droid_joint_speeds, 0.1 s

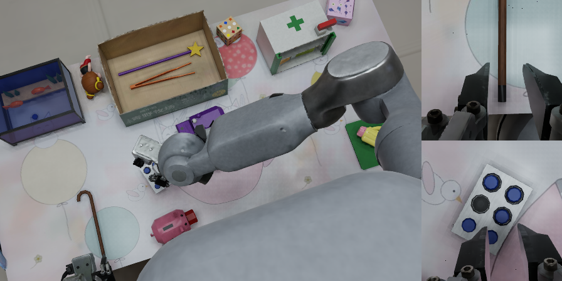R joints -11 75 -76 85 93 -36 41, 316 94 77, 16 21 -97, 78 -63 -1, 24. L joints 113 -70 -31 -106 -17 20 -1, 158 296 63, 50 -3 -87, -4 -100 1, 25. Camera 99 33 1221, 21 -7 -97, -31 -95 0

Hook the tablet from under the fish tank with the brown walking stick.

[0.00, 0.00, 0.00, 0.00, 0.00, 0.00, 0.00, 0.73, 0.00, 0.00, 0.00, 0.00, 0.00, 0.00, 0.00, 0.72]
